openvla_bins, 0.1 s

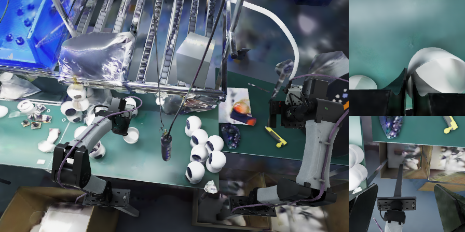R 428 35 778, 3 6 100, 100 4 -3, 87. L -258 90 1002, 7 20 98, 97 23 -12, 6. Camera 983, 1 -53 -85

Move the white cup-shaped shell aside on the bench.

128 128 128 128 128 128 255 132 137 123 128 127 127 0
